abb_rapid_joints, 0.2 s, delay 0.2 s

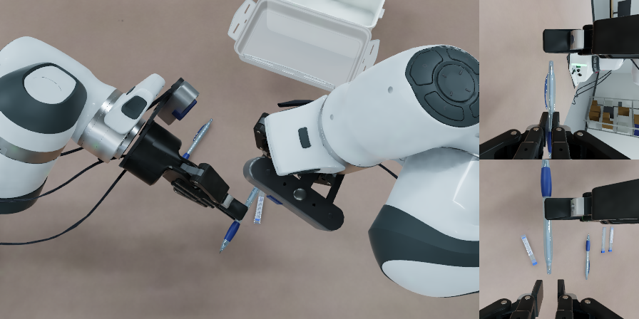R joints 63 0 -5 -146 -4 169 -90, 300 -60 168, 24 33 -91, 44 80 40, 21. L joints 26 56 -78 -139 -49 166 41, 225 -5 162, -43 -81 -41, -25 -33 91, 8. Camera 0 -3 799, 43 -1 -90, 0 -100 1
T_ROB_R: MoveAbsJ [63.1,-0.5,-5.2,-145.6,-3.7,168.9,-89.7], vmax, fine, tool0;
T_ROB_R: g_MoveTo 20.7;
T_ROB_L: MoveAbsJ [25.5,55.6,-78.3,-139.1,-48.9,165.7,41.3], vmax, fine, tool0;
T_ROB_L: g_MoveTo 8.1;

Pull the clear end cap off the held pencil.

T_ROB_R: MoveAbsJ [63.2,-0.8,-4.2,-145.8,-5.8,168.7,-86.6], vmax, fine, tool0;
T_ROB_R: g_MoveTo 20.4;
T_ROB_L: MoveAbsJ [25.5,55.6,-78.3,-139.2,-48.9,165.7,41.3], vmax, fine, tool0;
T_ROB_L: g_MoveTo 0.4;
